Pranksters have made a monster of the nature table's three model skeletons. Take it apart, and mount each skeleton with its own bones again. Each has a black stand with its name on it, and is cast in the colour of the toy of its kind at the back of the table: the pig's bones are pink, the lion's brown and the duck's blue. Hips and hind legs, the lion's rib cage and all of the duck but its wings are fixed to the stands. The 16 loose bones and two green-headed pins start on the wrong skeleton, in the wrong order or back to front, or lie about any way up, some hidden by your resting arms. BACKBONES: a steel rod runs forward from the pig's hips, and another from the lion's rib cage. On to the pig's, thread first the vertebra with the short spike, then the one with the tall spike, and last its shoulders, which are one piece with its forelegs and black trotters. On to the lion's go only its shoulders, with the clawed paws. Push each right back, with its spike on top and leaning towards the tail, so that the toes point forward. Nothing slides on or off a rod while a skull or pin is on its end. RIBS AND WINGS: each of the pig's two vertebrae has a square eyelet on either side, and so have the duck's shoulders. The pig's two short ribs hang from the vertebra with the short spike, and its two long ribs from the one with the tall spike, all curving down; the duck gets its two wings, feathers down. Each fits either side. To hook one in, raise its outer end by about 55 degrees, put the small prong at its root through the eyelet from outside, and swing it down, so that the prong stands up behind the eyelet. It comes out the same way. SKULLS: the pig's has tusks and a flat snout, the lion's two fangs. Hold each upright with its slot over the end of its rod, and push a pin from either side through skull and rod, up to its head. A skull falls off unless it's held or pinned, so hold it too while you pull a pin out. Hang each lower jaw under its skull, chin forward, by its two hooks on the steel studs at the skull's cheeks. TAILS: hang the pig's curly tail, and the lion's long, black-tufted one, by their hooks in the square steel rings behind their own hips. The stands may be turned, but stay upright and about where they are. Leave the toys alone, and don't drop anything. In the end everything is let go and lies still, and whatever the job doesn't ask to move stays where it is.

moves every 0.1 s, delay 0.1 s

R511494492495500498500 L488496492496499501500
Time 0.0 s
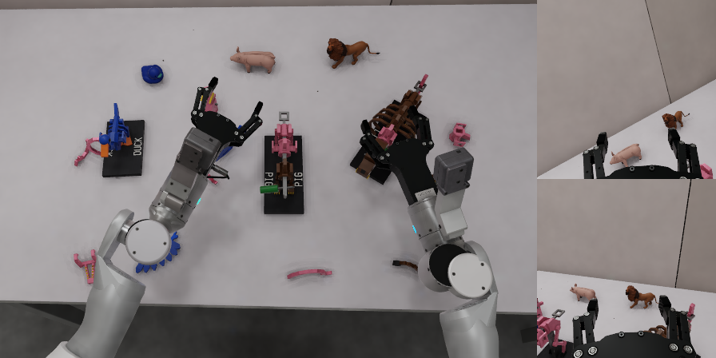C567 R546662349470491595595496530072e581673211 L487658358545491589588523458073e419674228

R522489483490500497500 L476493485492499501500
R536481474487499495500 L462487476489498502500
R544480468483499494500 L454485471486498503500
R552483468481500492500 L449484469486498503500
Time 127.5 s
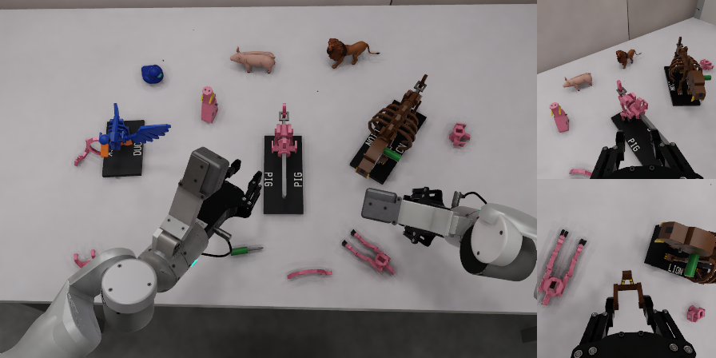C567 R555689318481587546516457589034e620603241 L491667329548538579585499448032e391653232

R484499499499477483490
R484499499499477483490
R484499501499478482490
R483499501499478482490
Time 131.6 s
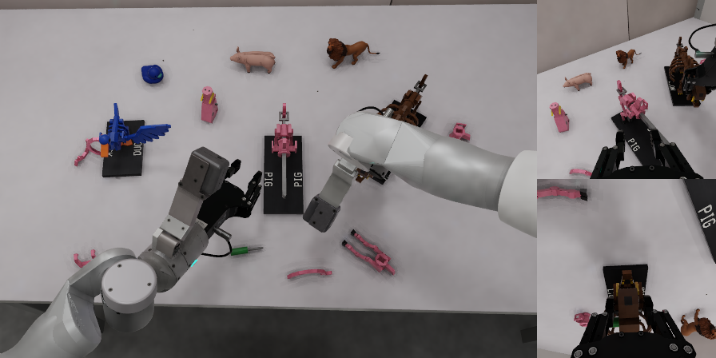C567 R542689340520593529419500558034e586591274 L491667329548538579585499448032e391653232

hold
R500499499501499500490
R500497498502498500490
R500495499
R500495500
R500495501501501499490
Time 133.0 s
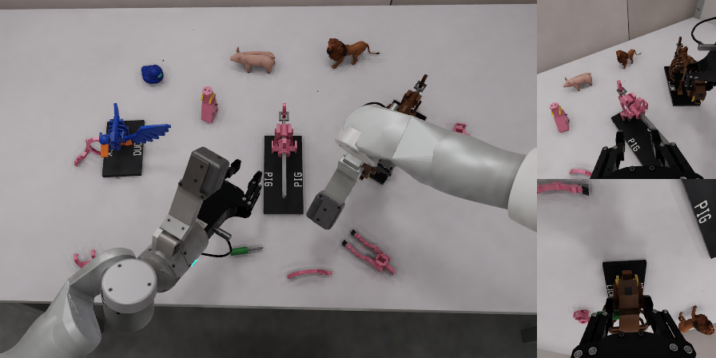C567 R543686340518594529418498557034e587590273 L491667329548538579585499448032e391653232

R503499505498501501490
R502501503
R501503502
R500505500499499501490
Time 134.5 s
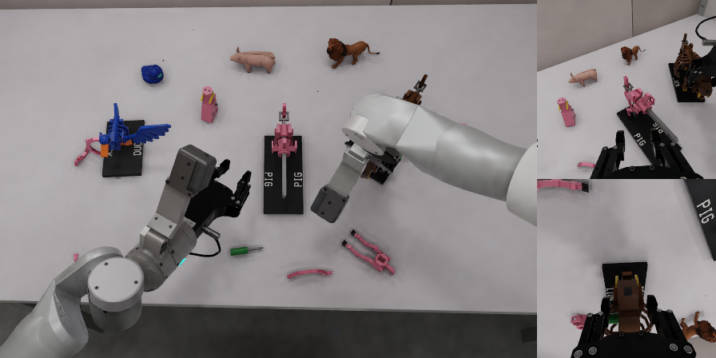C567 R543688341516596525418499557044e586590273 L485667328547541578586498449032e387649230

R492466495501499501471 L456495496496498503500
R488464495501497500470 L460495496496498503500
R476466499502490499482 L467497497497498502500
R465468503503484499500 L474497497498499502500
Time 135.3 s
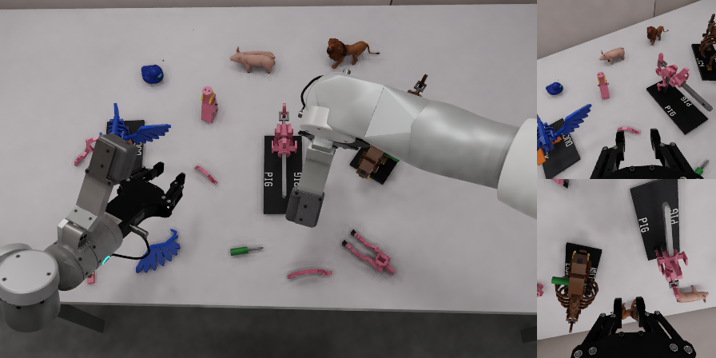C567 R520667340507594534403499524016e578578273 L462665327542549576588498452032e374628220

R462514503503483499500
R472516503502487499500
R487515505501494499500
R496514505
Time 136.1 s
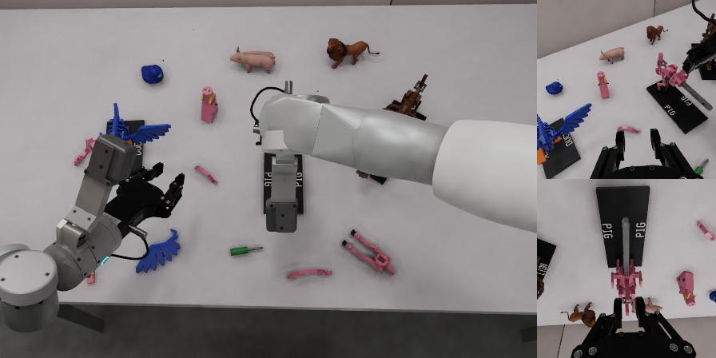C567 R505675344501592539400500501016e568583277 L462665327542549576588498452032e374627220

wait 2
R501507503
R501512505
R501512504
R500509504
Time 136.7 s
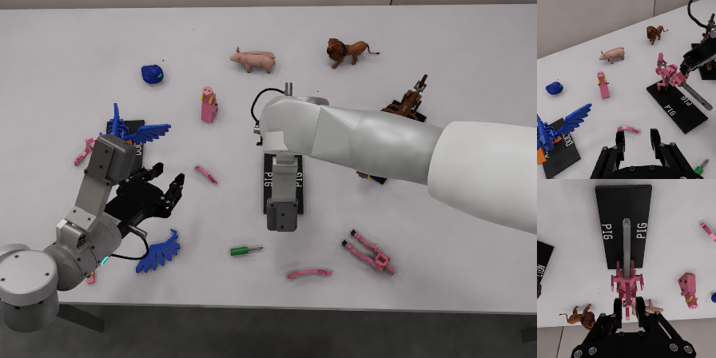C567 R506678345501592539400500501016e568585278 L462665327542549576588498452032e374627220

R500508503
R500508503
R500505502
R501505502
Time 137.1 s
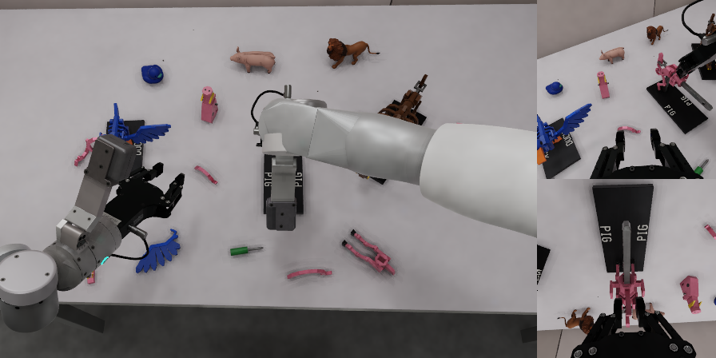C567 R505681346501592539400500501016e566587279 L462665327542549576588498452032e374627220

R501506503
R501507502
R500505501500500500493e503508502
R500503501500500500493e503507501
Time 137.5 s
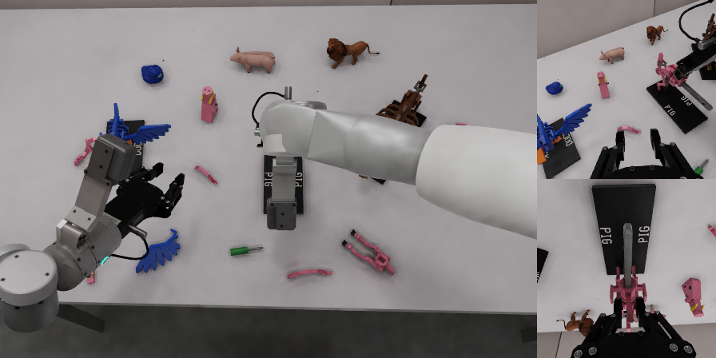C567 R506683347501592539400501501015e566588279 L462665327542549576588498452032e374627220

R500501500499500501486
R500500501500500500490
R500499501500500500495
R500499500500500500495
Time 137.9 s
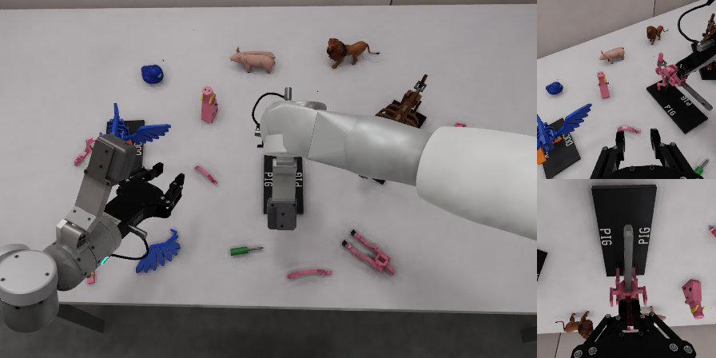C567 R506684347501592538400500501005e567590280 L462665327542549576588498452032e374627220

R500499501500500500495
hold
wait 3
R500500491
R500500483
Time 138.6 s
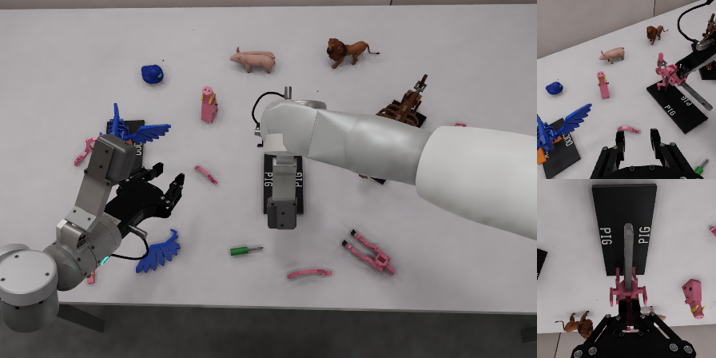C567 R506684347501592539400500501006e567590279 L462665327542549576588498452032e374627220

R501499479
R501499478
R501499479
R500499479
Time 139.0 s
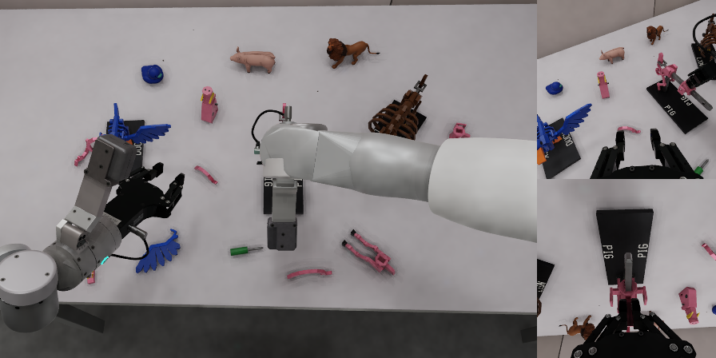C567 R506684339501592539400500501006e570588278 L462665327542549576588498452032e374627220

R500499479
R501499479
R501499481
R501499484
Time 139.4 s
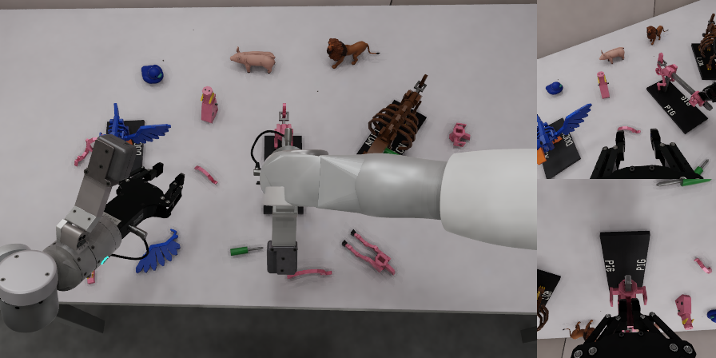C567 R505684330501592538400500501006e572586277 L462665327542549576588498452032e374627220

R500499487e506502499
R500499489e506503499
R500500489
R500500489
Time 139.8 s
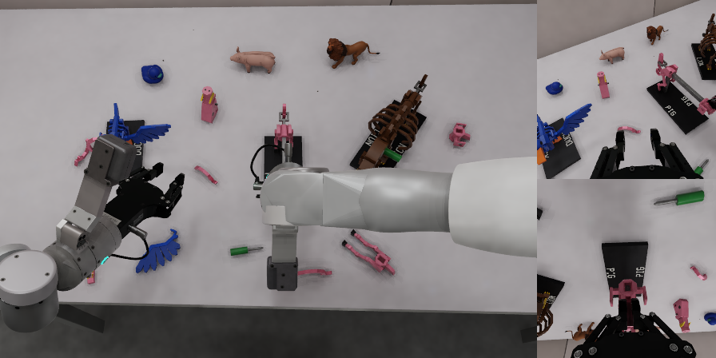C567 R505683325501592538400500501006e574586277 L462665327542549576588498452032e374627220

R500499490
R500499490
R500499489
R501499489
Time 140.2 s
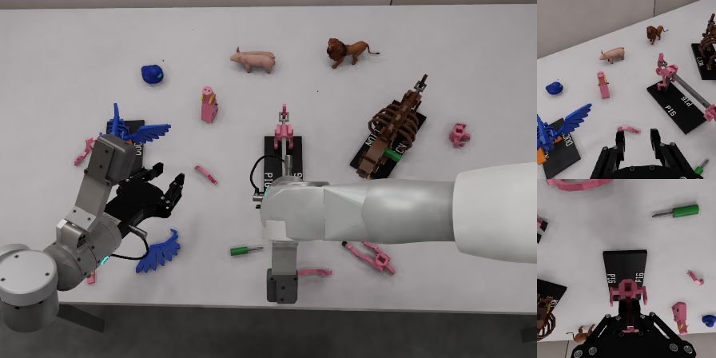C567 R505684321501592538400500501006e575586277 L462665327542549576588498452032e374627220

R501499485
R501499480
R500499486
R500499496
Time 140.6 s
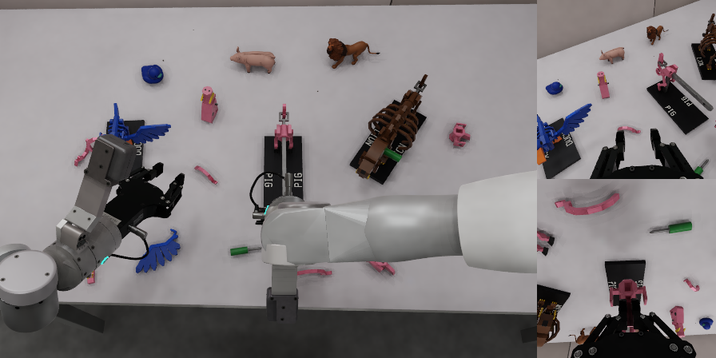C567 R505684314501592538400500500006e576585276 L462665327542549576588498452032e374627220

hold
hold
R512501501500496500495
R523502501500492500495
R541505500500487500495
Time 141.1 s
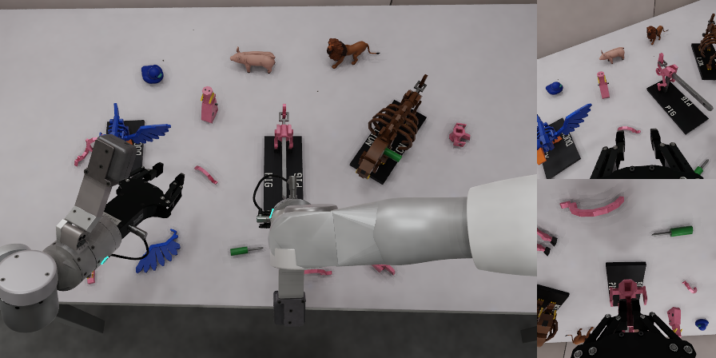C567 R508684314498592538400500496006e580584274 L462665327542549576588498452032e374627220

R551506500500482500495
R561508501499480499495
R563508503499479499495e561515460
R564508510500480499495e557524459
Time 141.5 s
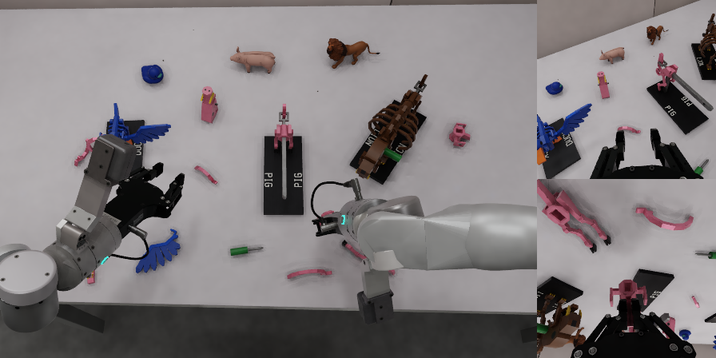C567 R528686314487592537406501465005e598583263 L462665327542549576588498452032e374627220

R561509515499481501495
R558508523499481500495
R557508530499481499495e514516488
R553507534500482499495e506518498
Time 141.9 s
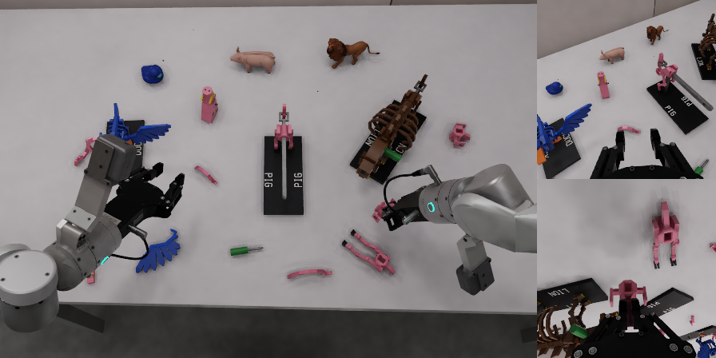C567 R551689321476592530423501436005e612590252 L462665327542549576588498452032e374627220

R549508534500485500495
R541507530500486500495
R536506526500488499495
R527509518500492499495e494517510
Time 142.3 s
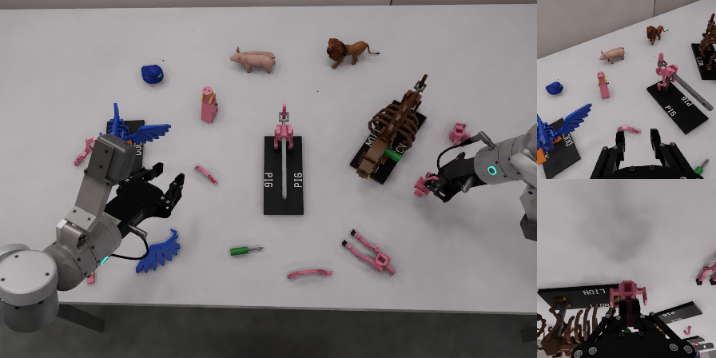C567 R570691333469592523441500419005e612594254 L462665327542549576588498452032e374627220

R519511512500495499495e497520507
R508514505
R504515503500499500495
R501516500
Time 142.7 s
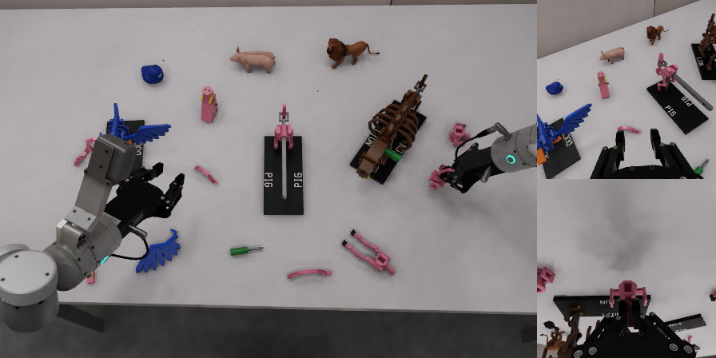C567 R576696337468592521447501415005e610600257 L462665327542549576588498452032e374627220

R500516500
R499515499
R499513499
R500508499e500509500
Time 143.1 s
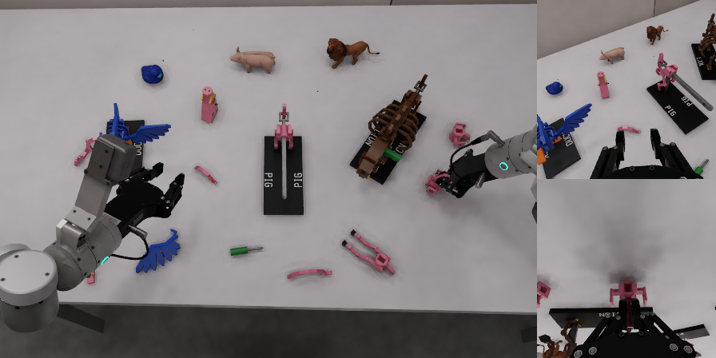C567 R577701337468593521447501415006e608603259 L462665327542549576588498452032e374627220

R500503500e501507499
hold
hold
hold
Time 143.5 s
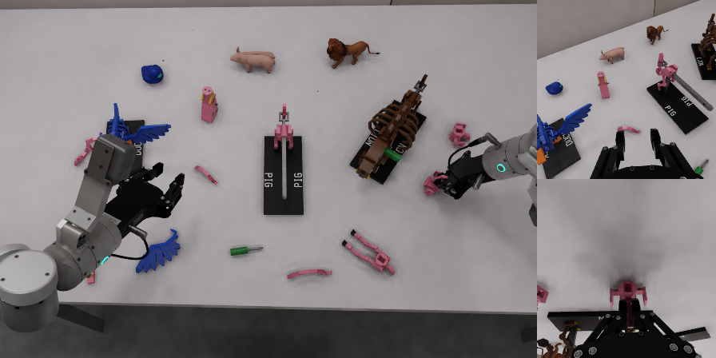C567 R576703337468592521448501415006e609604259 L462665327542549576588498452032e374627220

hold
R501500499499500500514
R500500500499500500510
R500500500500500500507
hold
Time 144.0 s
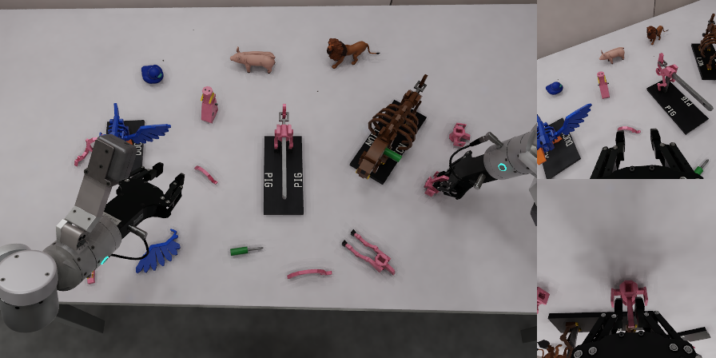C567 R577703337468593520447500415015e609604259 L462665327542549576588498452032e374627220

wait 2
R503489498
R507478496
R511469496500504500516
R511466495499508499516
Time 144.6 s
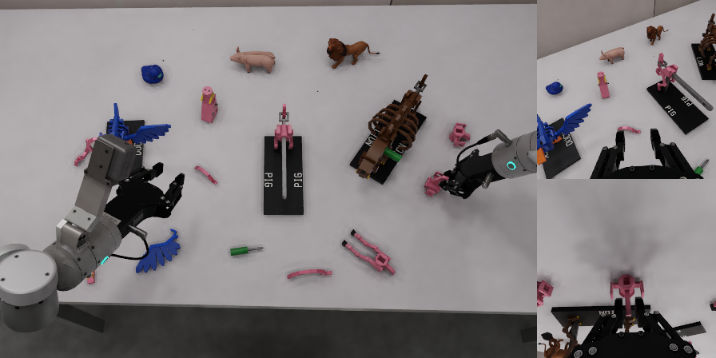C567 R579697335468593520446500416018e611602256 L462665327542549576588498452032e374627220

R507473497498518499510
R503481499498526499500
R501488499497524499500
R501490501497521499500
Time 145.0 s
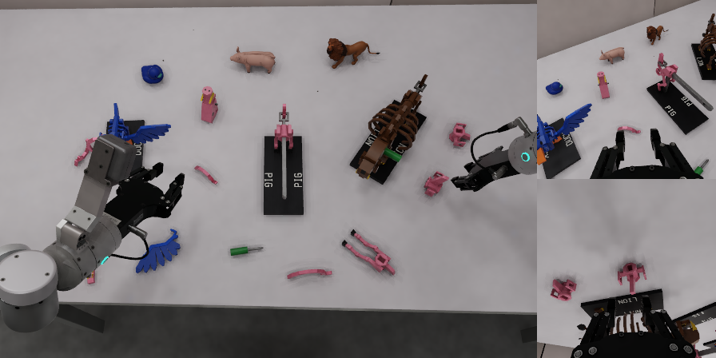C567 R582688334477594525424498435030e616598250 L462665327542549576588498452032e374627220

R503494507497523499500
R505497511496525499500
R507503519496526498500
R508507527496527498500
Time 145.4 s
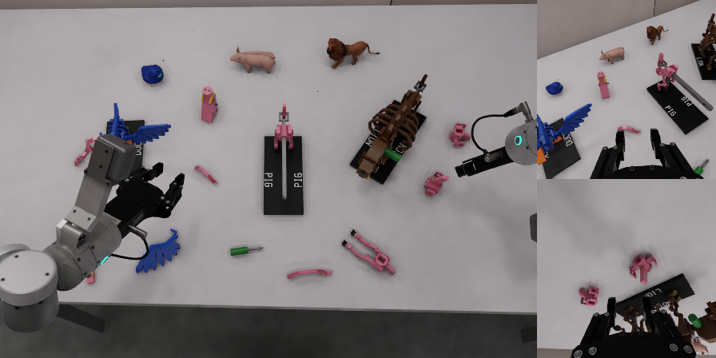C567 R585686338488596526405497468030e615600250 L462665327542549576588498452032e374627220

R509512533496527498500
R511514537496527498500
R510516533496523498500
R509517529497519498500
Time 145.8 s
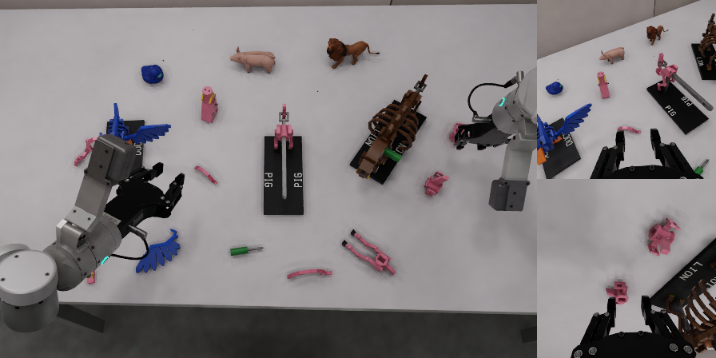C567 R589690351500598522400499507030e606604261 L462665327542549576588498452032e374627220

R506517517499511499500
R502516507500503499500
R501510501
R499503500
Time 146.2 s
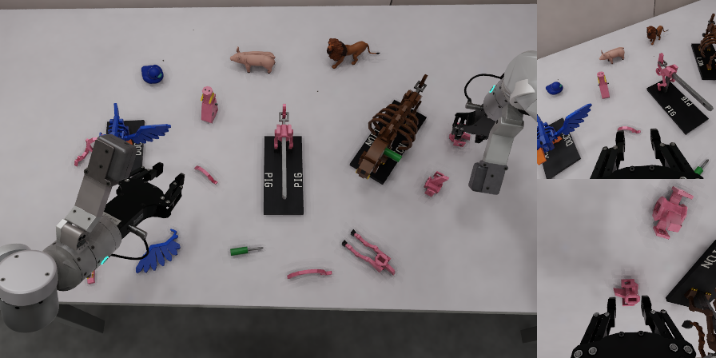C567 R591696357504598520402500520030e598609268 L462665327542549576588498452032e374627220

hold
hold
R501508502
R501514504
R500513502
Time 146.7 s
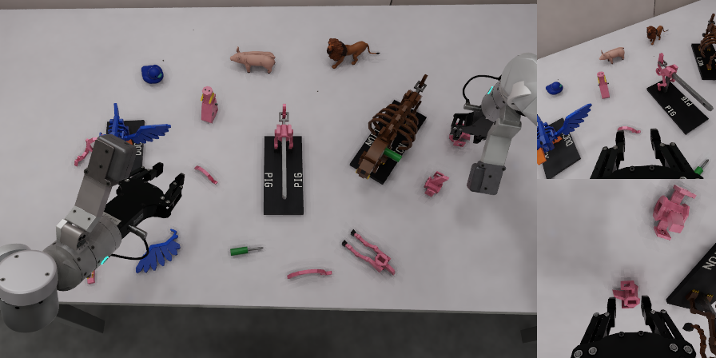C567 R591698358504598520402500520030e597610269 L462665327542549576588498452032e374627220

R500511501
R501510502
R500510501
R500507501
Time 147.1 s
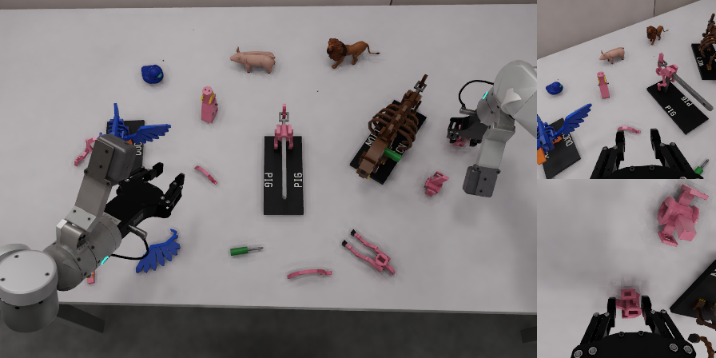C567 R591703359505598520402500520030e595613270 L462665327542549576588498452032e374627220

R500506501
R500507501
R500507501
R500505500500500500491
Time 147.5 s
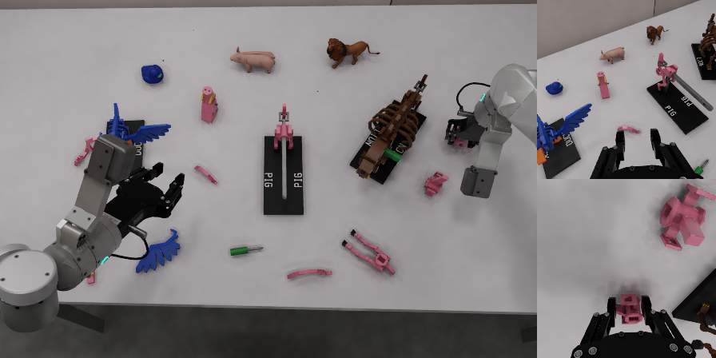C567 R592705359505598520402500520030e593614271 L462665327542549576588498452032e374627220

R500503500500500500491
R500502500500500500473e496497502
R500502500500500500477e497497502
R501500500500500499482
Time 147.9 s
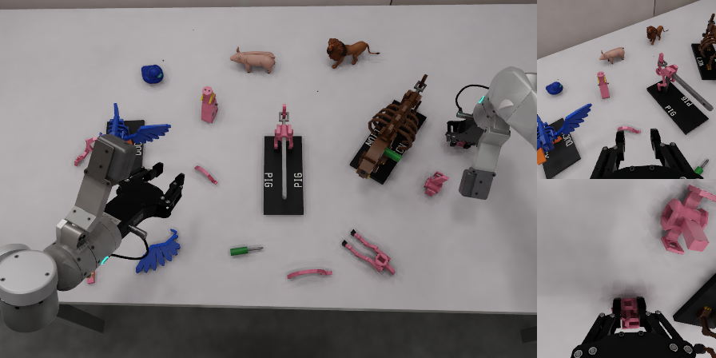C567 R591706359504598520402500520018e592614272 L462665327542549576588498452032e374627220

R500500500500500500483
R500500500500500500483
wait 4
R500490500
R500480500
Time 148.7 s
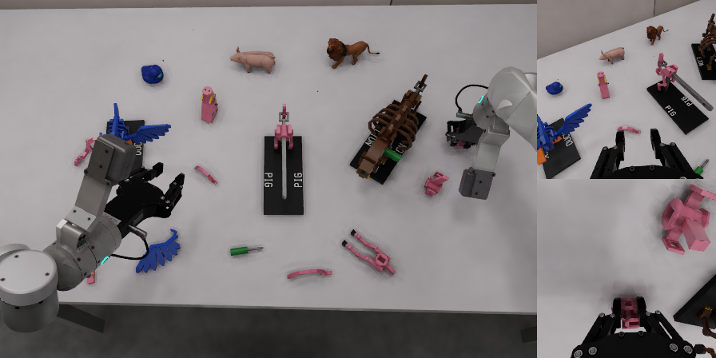C567 R592706359505598520402501520018e593613272 L462665327542549576588498452032e374627220

R499474502
R498474502
R498485502
R499494502
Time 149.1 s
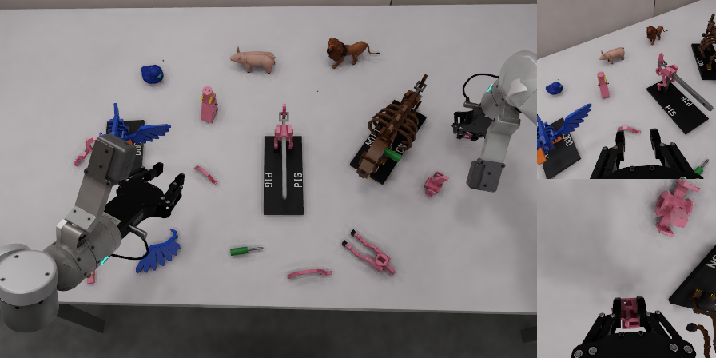C567 R592697359505598520402501521018e595609270 L462665327542549576588498452032e374627220

hold
hold
R496493489
R492487478
R487477464
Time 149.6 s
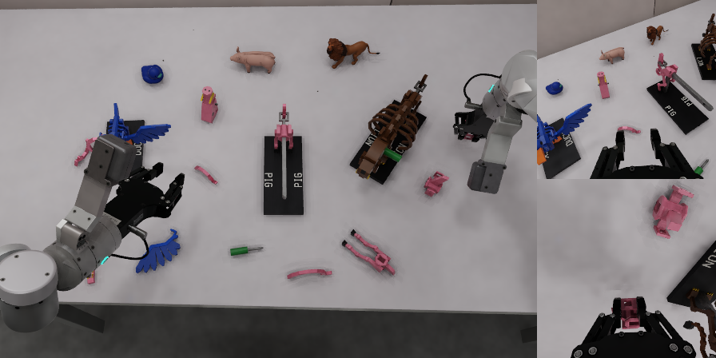C567 R591695356505598520402501521018e599606267 L462665327542549576588498452032e374627220

R483471454
R478468449498501504490
R474468448496504507490
R474475460491511512490
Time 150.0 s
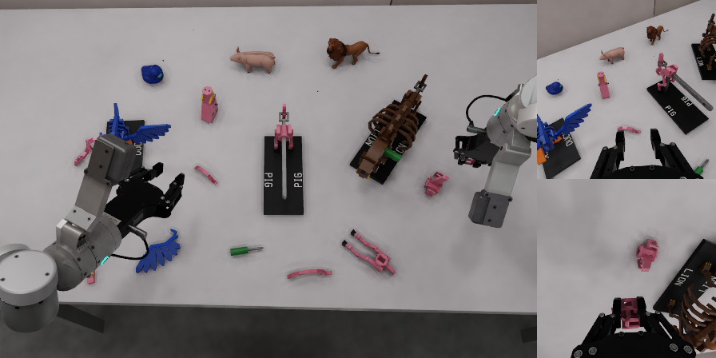C567 R584685337502599517403498524018e612599255 L462665327542549576588498452032e374627220

R473482471487516516490
R477489485486517516490
R480494492485518517490
R481497496485519517490
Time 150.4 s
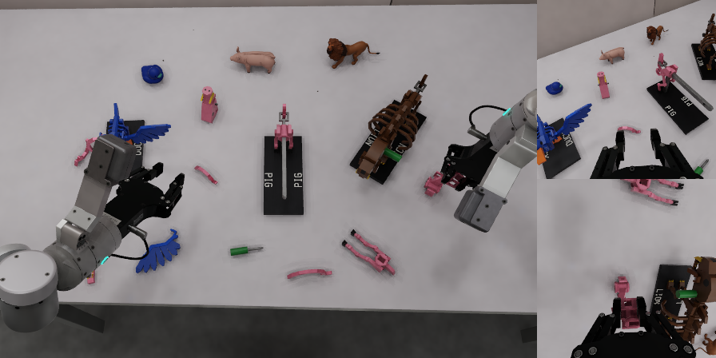C567 R571678326479598500414482547018e615596251 L462665327542549576588498452032e374627220

R481499495485519517490
R480499494485518517490
R480499494484518517490
R479499494484519518490
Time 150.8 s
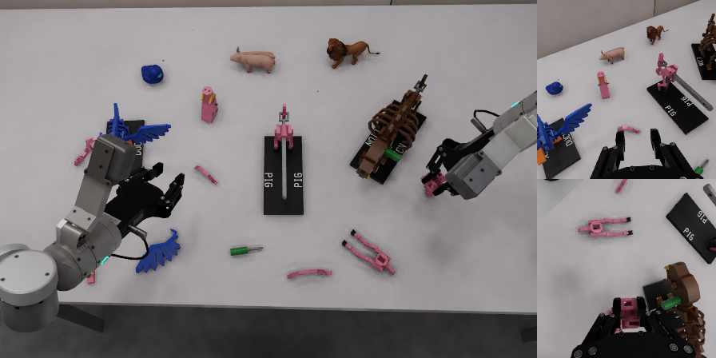C567 R562676324451587489437474574018e613598253 L462665327542549576588498452032e374627220

R479499494485519518490e500504500
R479499494485518517490e502504498
R480499494484518516490
R477499493484518518490
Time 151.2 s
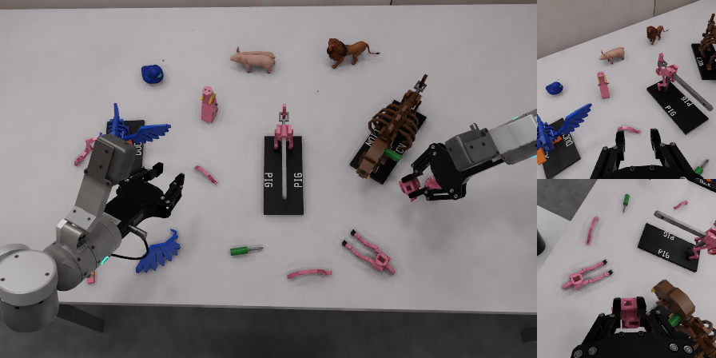C567 R552674322426567489468480593018e614601252 L462665327542549576588498452032e374627220

R477499492484518518490
R476499492484518518490
R475498493484518518490
R476500492484517518490
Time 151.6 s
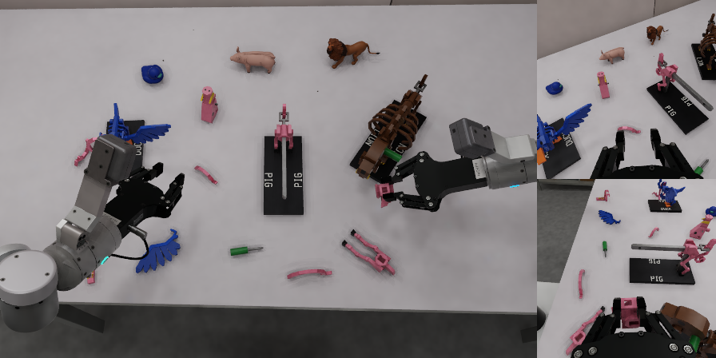C567 R542672321409542500499497600018e617606249 L462665327542549576588498452032e374627220

R476500491484517518490
R477502492484518518490
R478503492484518518490
R481506492484517519490
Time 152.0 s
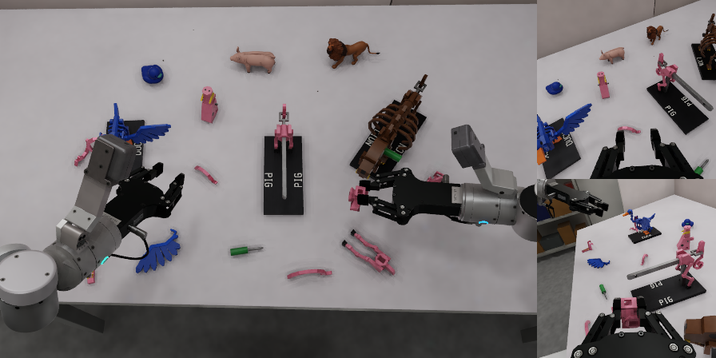C567 R532671319404517521524522595018e619611245 L462665327542549576588498452032e374627220

R482507492484517519490
R484510492483518518490
R484510492483517518490
R484512493484517518490
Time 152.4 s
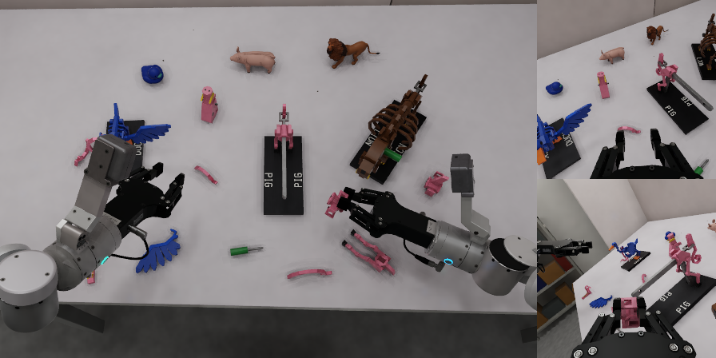C567 R526673319411497545538551577018e619618243 L462665327542549576588498452032e374627220

R484512493484517519490
R484512492484517519490e492530497
R484511493484517519490e490533496
R484510493483518519490
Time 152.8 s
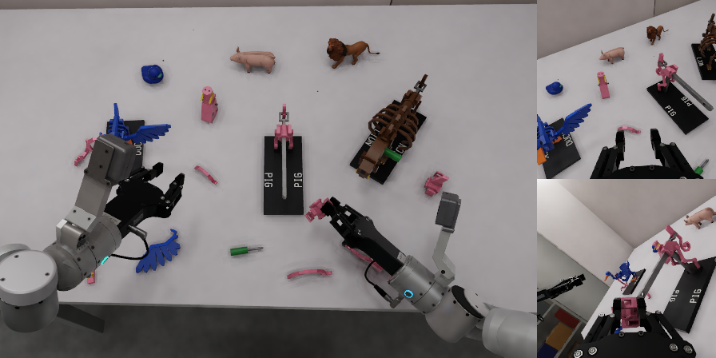C567 R521677318429487569538576553018e616629243 L462665327542549576588498452032e374627220

R484511493483518519490
R484510493484517519490
R484510493485517519490
R484509494485517519490e476547478
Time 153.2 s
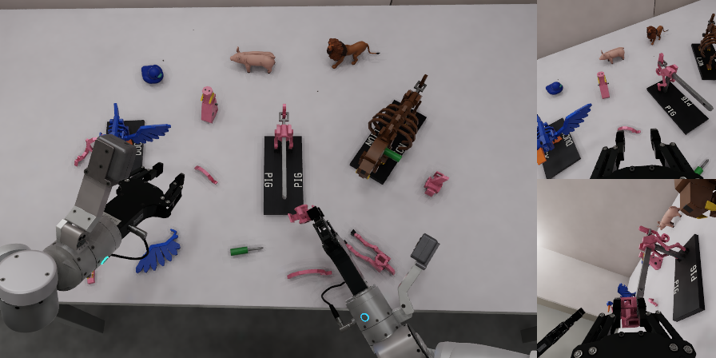C567 R516682317455489589524594524018e609643242 L462665327542549576588498452032e374627220

R485509494485517519490e473548471
R492509498487515515490
R492507501491510511490
R495502509496505506490e486517487
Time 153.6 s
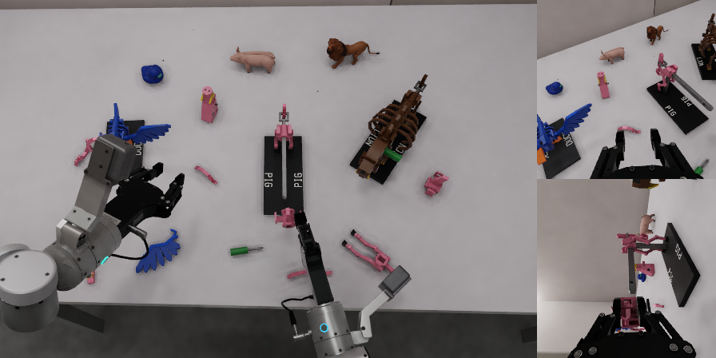C567 R511685316477498597504600503018e599658235 L462665327542549576588498452032e374627220

R498501513498502502490e491512488
R502502509
R501500503
hold
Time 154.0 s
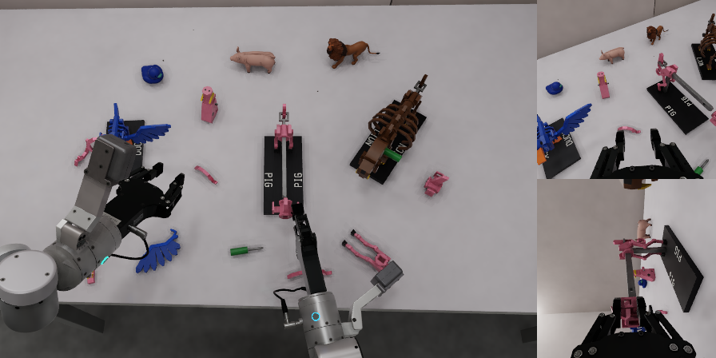C567 R510685319481500598501600500018e596662232 L462665327542549576588498452032e374627220

hold
R499501503
R499501505501499500490
R499500507
R500500509e495508489
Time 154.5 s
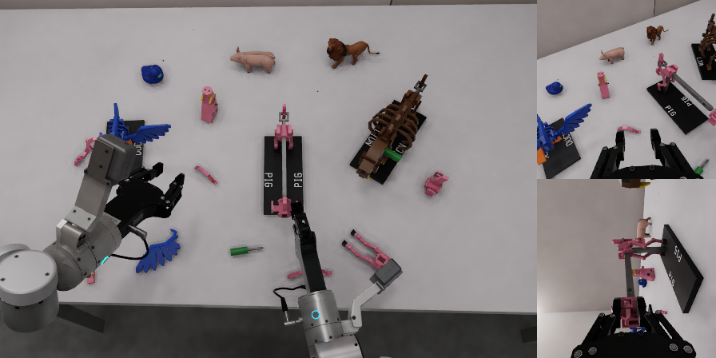C567 R510686320480500598501600501018e595662232 L462665327542549576588498452032e374627220

R499499510e493510486
R502501508
R501500508
R501500509
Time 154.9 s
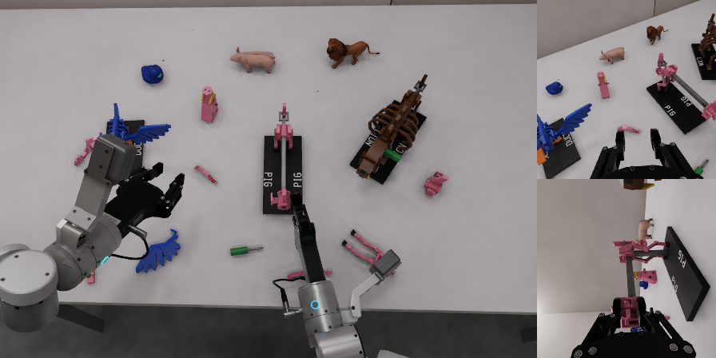C567 R510686324480499598501600501018e593665229 L462665327542549576588498452032e374627220

R501500511e494506494
R501500512e493507493
R501501513
R501500516
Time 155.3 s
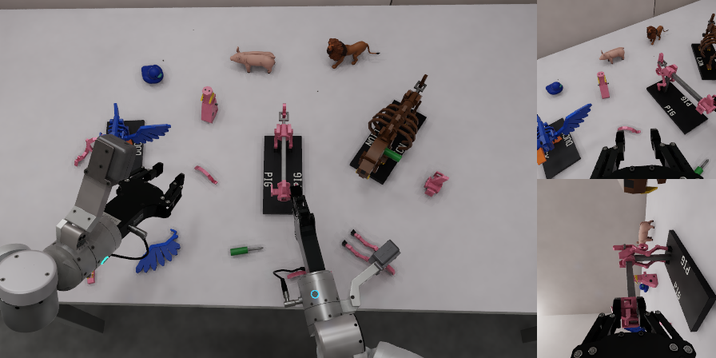C567 R510686328480499598501600501018e591666228 L462665327542549576588498452032e374627220

R501500518
R500500518
R500500518
R500500517e492504502
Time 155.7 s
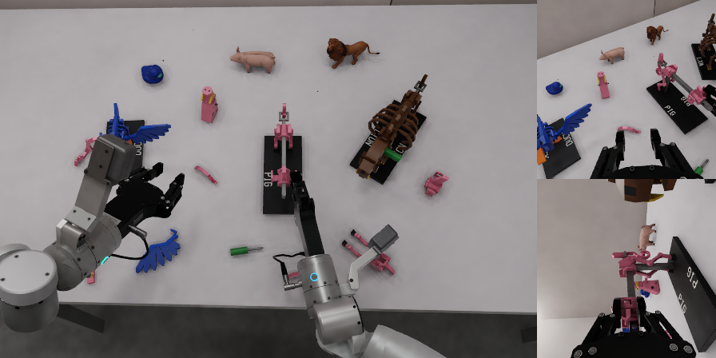C567 R510686335480499598501600501018e589666231 L462665327542549576588498452032e374627220

R501500517e491504501
R501501517
R501500517
R500500515
